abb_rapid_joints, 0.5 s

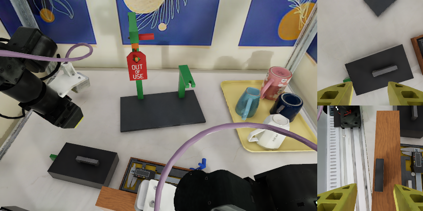R joints 90 62 52 -37 10 1, 31 2 193, 17 66 -73, 98 -13 12, 38. L joints -13 69 73 -72 3 18, 248 241 219, 34 -13 -93, -50 -86 -6, 36. Camera -81 -9 606, 70 4 -71, 5 -100 -1
T_ROB_R: MoveAbsJ [90.1,61.7,51.7,-37.4,10.1,1.1], vmax, fine, tool0;
T_ROB_R: g_MoveTo 37.6;
T_ROB_L: MoveAbsJ [-12.9,68.7,73.1,-72.2,3.1,17.7], vmax, fine, tool0;
T_ROB_L: g_MoveTo 36.5;

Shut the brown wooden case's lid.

T_ROB_R: MoveAbsJ [88.1,63.6,49.4,-32.6,7.8,-0.1], vmax, fine, tool0;
T_ROB_R: g_MoveTo 38.5;
T_ROB_L: MoveAbsJ [-6.4,62.0,71.7,-73.6,4.5,12.5], vmax, fine, tool0;
T_ROB_L: g_MoveTo 35.1;
